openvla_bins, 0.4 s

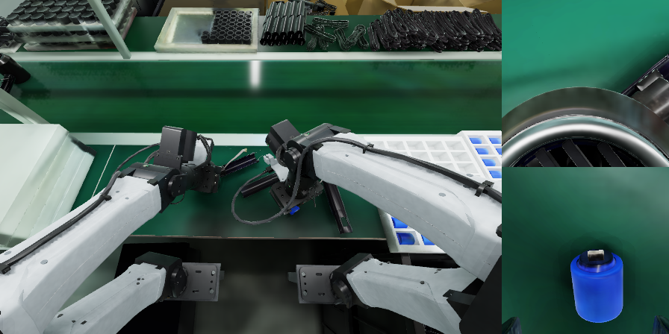R 107 89 523, 3 49 87, 87 -44 22, 60. L -132 21 565, 11 -2 99, 98 16 -11, 74. Camera 574, -2 -46 -89

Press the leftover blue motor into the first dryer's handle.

130 131 134 126 127 127 155 128 128 128 128 128 128 85
